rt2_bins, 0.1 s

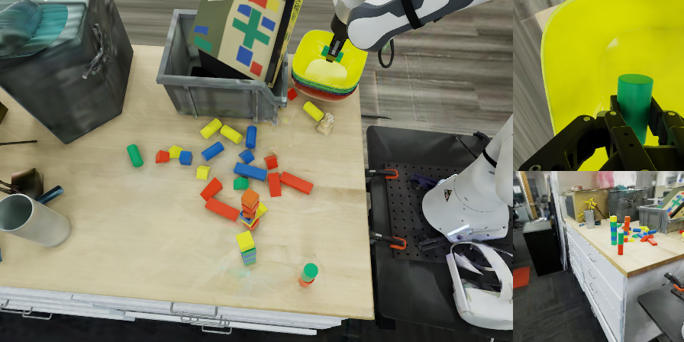R 345 -404 108, 9 -19 -98, 33 93 -15, 29. Camera 508 364 824, 4 -45 -89, -100 -8 0

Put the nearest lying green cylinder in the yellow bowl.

0 128 128 125 128 128 129 255
